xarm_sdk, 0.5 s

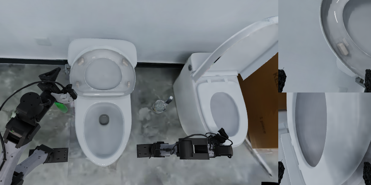R 84 -721 484, 61 -60 -52, -36 37 -85, 94. L 299 160 852, 87 -44 -23, -39 -33 -86, 93. Camera -2 -6 1591, 30 -18 -93, -5 -98 18
right.set_servo_cartesian([84.4, -721.5, 483.8, -121.5, 0.6, -134.8])
right.set_gripper_position(850)
left.set_servo_cartesian([298.6, 160.5, 851.7, -104.7, -27.4, -109.7])
left.set_gripper_position(845)

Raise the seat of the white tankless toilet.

right.set_servo_cartesian([87.6, -722.1, 466.2, -123.4, 2.4, -135.8])
right.set_gripper_position(846)
left.set_gripper_position(838)
